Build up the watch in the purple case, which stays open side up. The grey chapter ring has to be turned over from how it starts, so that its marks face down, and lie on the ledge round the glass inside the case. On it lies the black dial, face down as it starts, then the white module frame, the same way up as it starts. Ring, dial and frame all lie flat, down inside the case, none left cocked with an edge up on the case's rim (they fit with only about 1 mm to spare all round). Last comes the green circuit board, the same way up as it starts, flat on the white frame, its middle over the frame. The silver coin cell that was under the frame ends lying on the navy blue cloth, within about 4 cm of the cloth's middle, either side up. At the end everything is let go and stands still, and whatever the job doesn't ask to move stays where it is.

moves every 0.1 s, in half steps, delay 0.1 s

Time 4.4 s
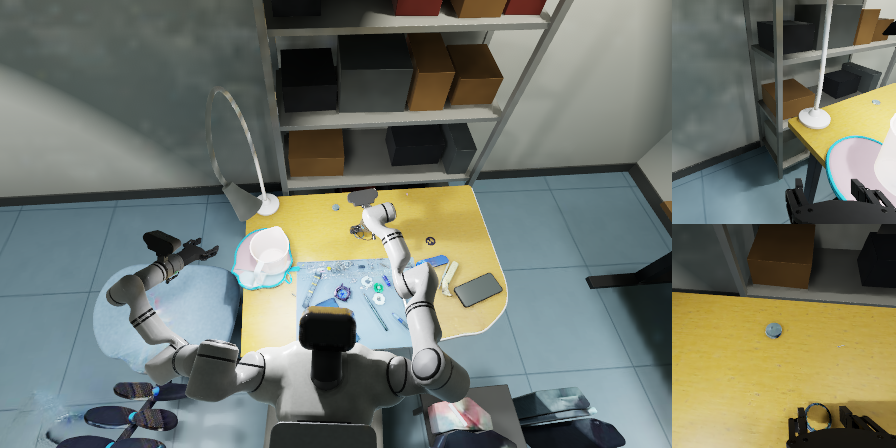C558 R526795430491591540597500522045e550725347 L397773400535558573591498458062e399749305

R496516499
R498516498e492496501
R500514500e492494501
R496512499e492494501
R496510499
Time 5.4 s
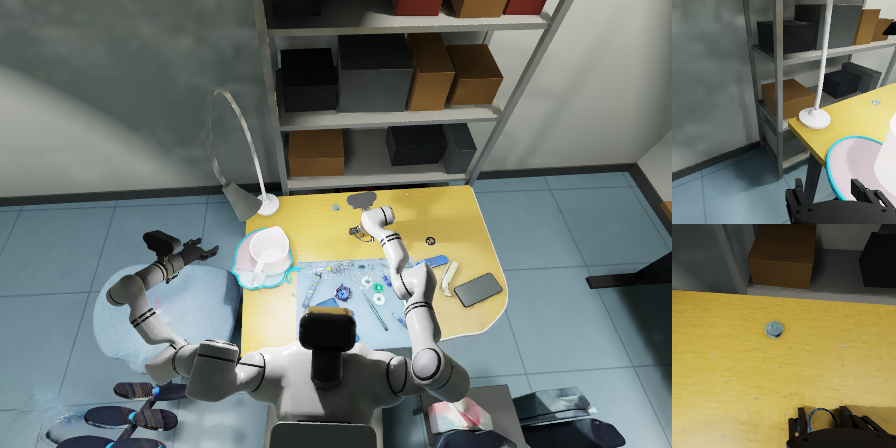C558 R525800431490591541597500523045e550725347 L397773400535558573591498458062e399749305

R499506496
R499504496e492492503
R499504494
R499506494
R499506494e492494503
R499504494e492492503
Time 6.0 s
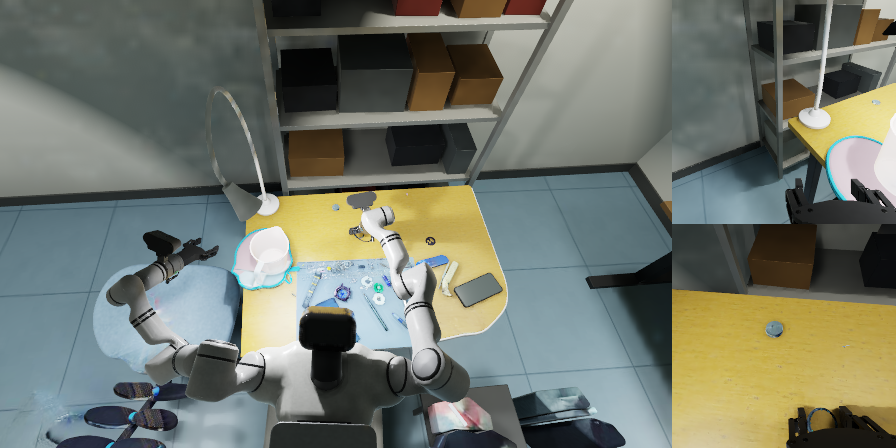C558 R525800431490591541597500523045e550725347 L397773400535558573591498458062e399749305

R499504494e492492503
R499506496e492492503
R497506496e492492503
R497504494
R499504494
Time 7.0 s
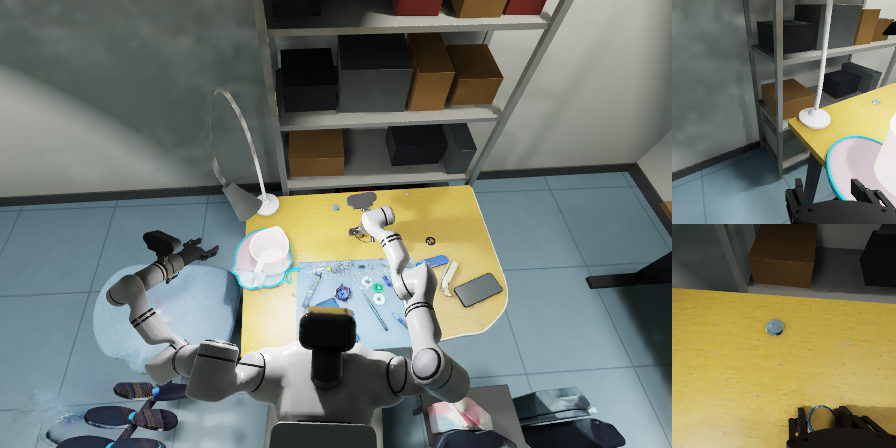C558 R525800430490591540597500523044e550725347 L397773400535558573591498458062e399749305

hold
hold
R502502498498500498485
R502504498498500498485
R498502498500500500491
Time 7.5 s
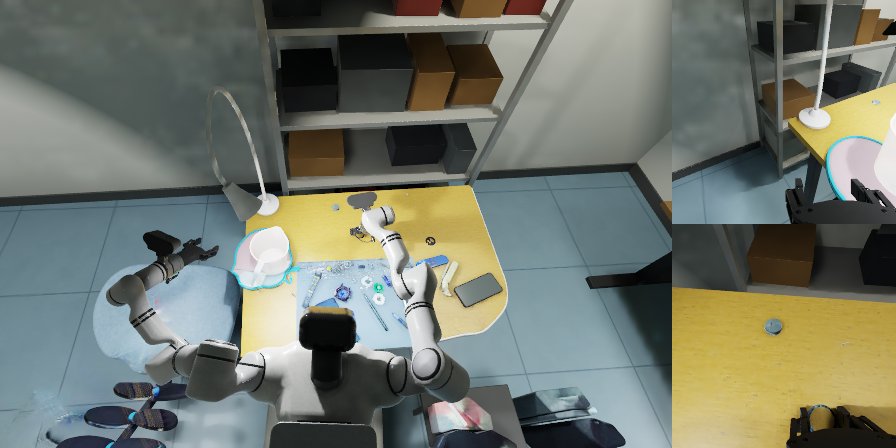C558 R525800430491591540597500523037e550725347 L397773400535558573591498458062e399749305

R498502498500500500495
R498502498500500500495
R498502498500500500495
R498502498500498500505
hold
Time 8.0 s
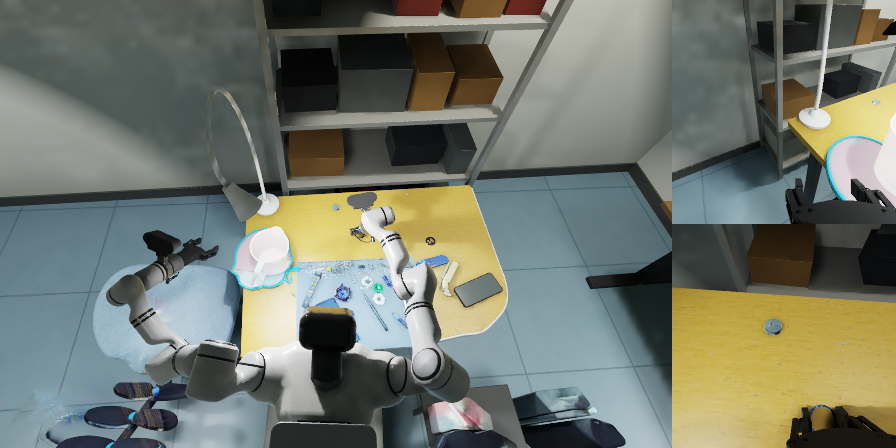C558 R525800430491591540597500523035e550725347 L397773400535558573591498458062e399749305

hold
hold
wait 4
R500472498 L500500500500500500460
R500442498 L500500500500500500460
R503442508 L500500500500500500460
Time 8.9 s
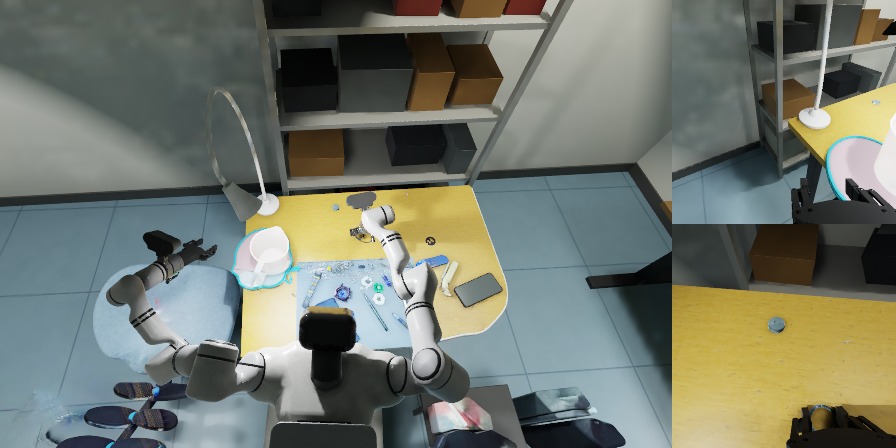C558 R525797429490592539597500524035e551726347 L397773400535558573591498458040e399749305

R499460492502502510500 L519484481500510500476
R494468473501502520500 L537468464502520502489
R502476463500502524500 L542460457502524502500
R506488475499502516500 L526476470500516502500
R503486477501504516500 L524470474504516501500
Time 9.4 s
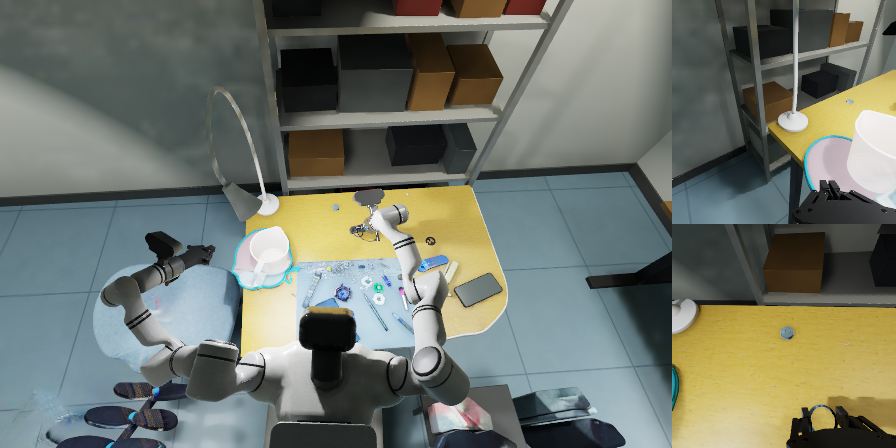C558 R523788424479589540596513524035e559730344 L405768394544558569585498447003e397748304

R495474470501502522500 L533458468506522499500
R496476464500502524500 L539450464508524497500
R501486478500502514500 L525466478504514499500
R498484476501500516500 L536478484497510492500
R495474466500500524500 L556478483491512483500
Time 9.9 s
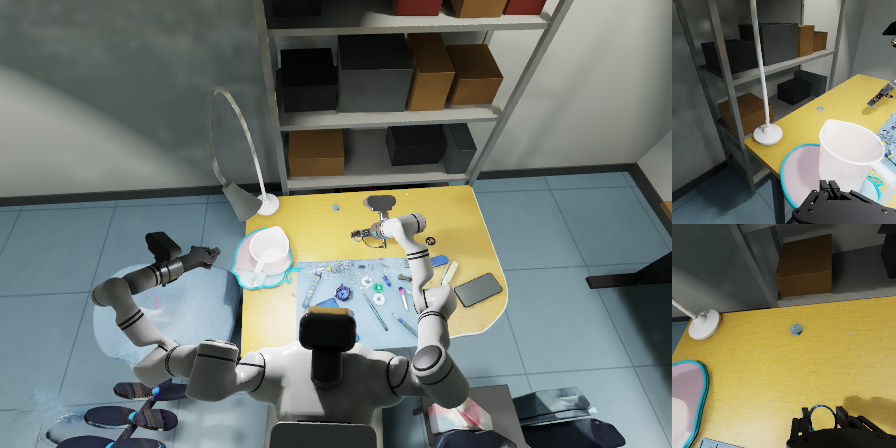C558 R522783417464584540593528524035e565737339 L413759387555555563576498435003e395745304

R498476464500502526500 L564478482491514481500
R496478462500502526500 L566486480487514482500
R494476460500502526500 L570492479485512480500
R496476462502502524500 L568492481485510482500e502502502
R496478462500500524500 L568494479485512482500e502502500
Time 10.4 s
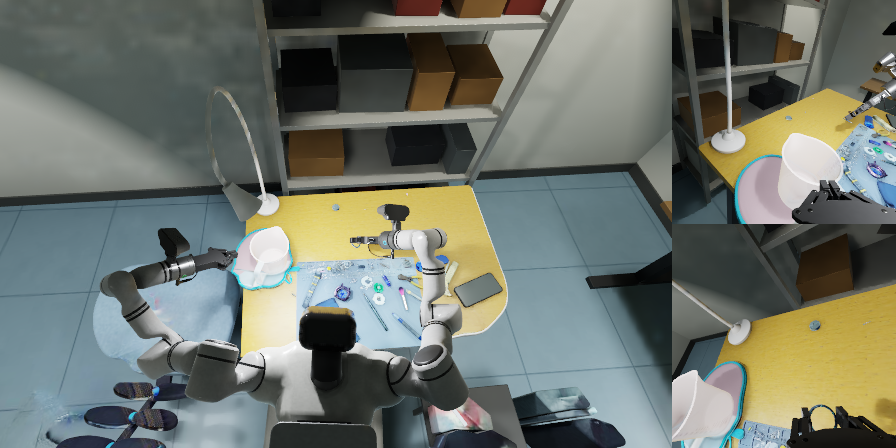C558 R520776407445573541584549524035e570745330 L429755382570550550567478429003e396745308

R494478460500500526500 L564492480485510482500
R494476464502502526500 L564494482485510482500
R494478462500502526500 L570494481485510482500
R496476460500500526500e513522455 L572494479483510480500
R496478462500500524500e516520457 L568496479485512482500e511508502
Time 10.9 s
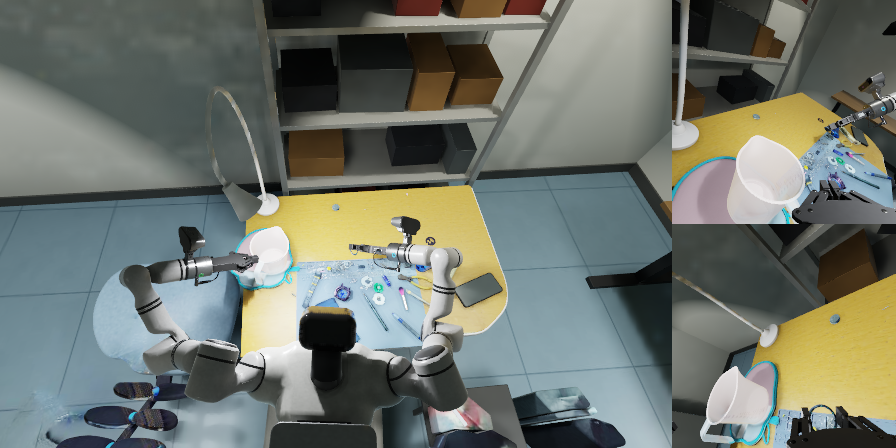C558 R517770396429558541570568524035e571752320 L446753377582544537555457429003e399747309

R499478466500502524500 L566496480485510482500e510508500
R496476464502502526500 L564494482483508480500
R494478462502502526500 L566494482483510480500
R494478462500502526500e502518451 L568494483483510480500
R494476460500500526500e506514448 L570494481483510480500
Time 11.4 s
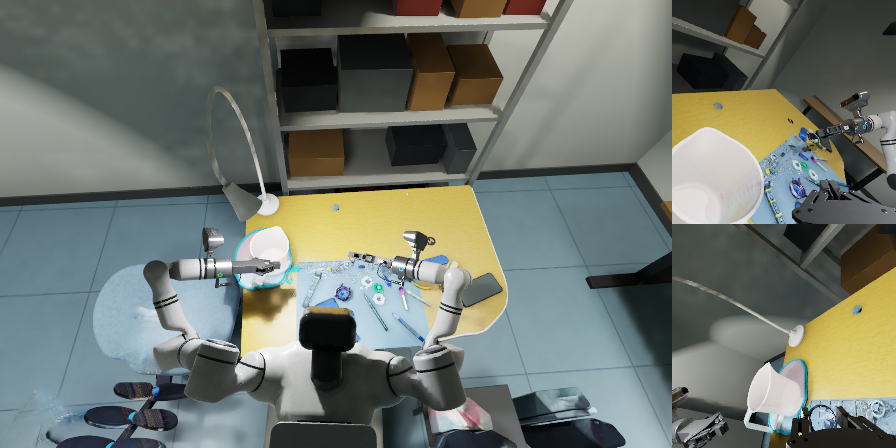C558 R515763386418539541552582525035e571758309 L463753372591535523541438433003e404750311

R498480464500502524500 L568494481485510482500
R496480464500502524500 L566494482485508480500
R496476462500502526500 L570494481483510480500
R496478464500502526500e500508447 L568494481483510480500
R496478462500500526500e505504444 L566492482483508480500
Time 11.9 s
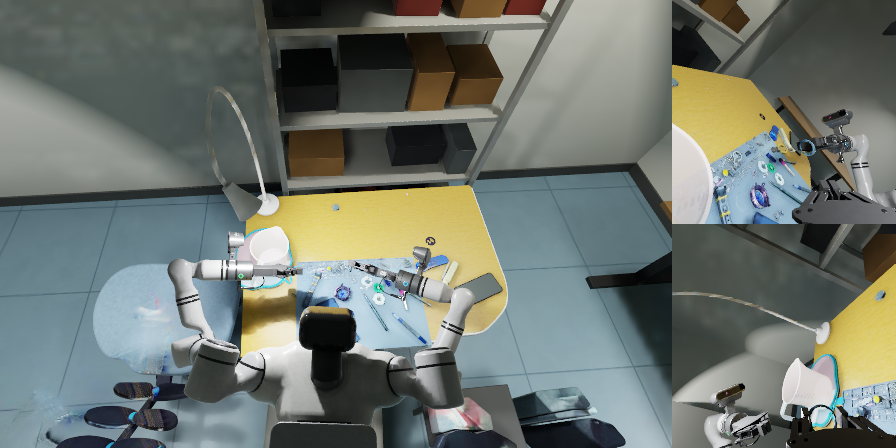C558 R513757376411519541531592525035e568762297 L480752367597522510524423441003e412755313

R500480464500502524500 L566494482481508481500e530514495
R499482468499502522500 L562494482485510482500e524510496
R497488480500500514500e505500467 L535494490490504489500
R498490484500500512500e515496467 L529496493493504491500
R503492483500502510500 L533496493493504491500
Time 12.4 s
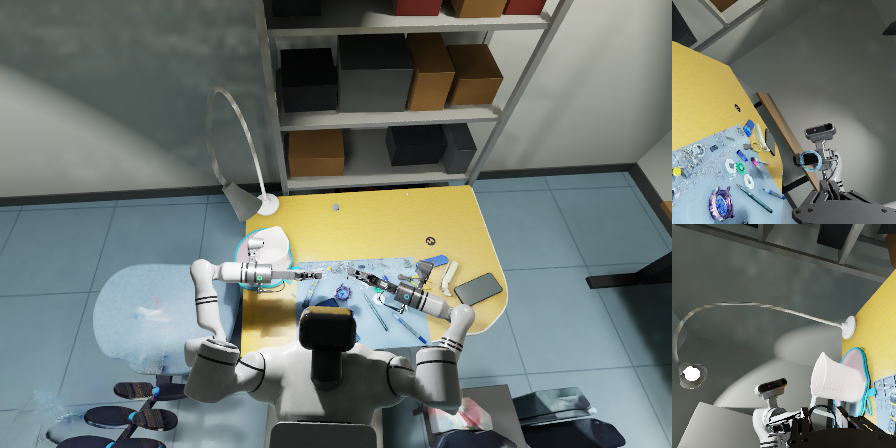C558 R512752368409501541513596526035e567763286 L493751363600510502509414450003e419758312

R501494484500502510500 L533496491493504491500
R498494486500500510500 L525498492493504493500e495500495
R498494490499500508500e521492477 L521500495495504495500e487498496
R499496492e530490475 L510498500497500496500
R505500495498502502500 L512498498495500497500
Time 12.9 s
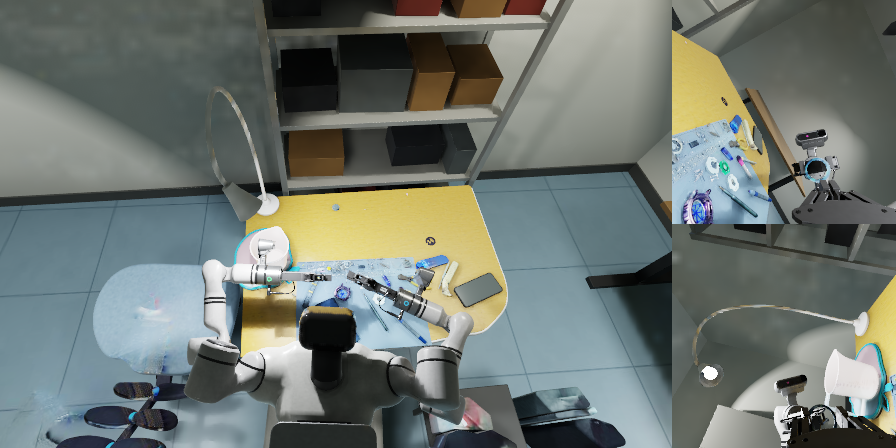C558 R511750364409493541504596526035e568762281 L500750361600503498502411455003e420759312

R501498494501500504500 L514498496495502497500
R499498494501500504500e518492485 L514498496497502496500e489498498
R499496492499500504500e525490480 L514498496497502494500e485496496
R506502497
hold
